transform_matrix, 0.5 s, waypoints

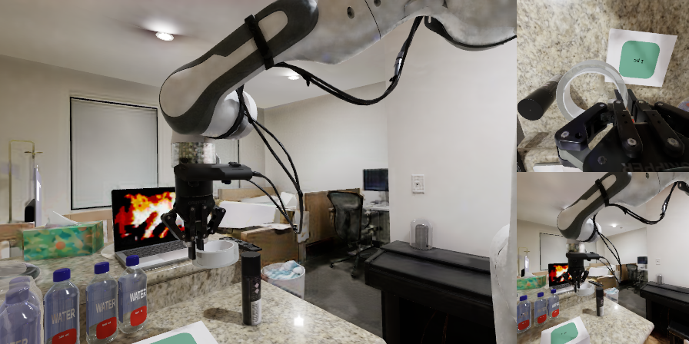R 492 132 227, 0 -2 -100, 12 99 -2, 13. Camera 39 399 377, 71 -70 2, -70 -71 -2
matrix: -0.993 0.119 0.002 0.492 0.119 0.993 -0.016 0.132 -0.004 -0.016 -1.000 0.227; gripper: 0.013

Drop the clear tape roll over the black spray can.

matrix: -0.994 0.105 0.001 0.511 0.105 0.994 0.001 0.063 0.000 0.001 -1.000 0.229; gripper: 0.000
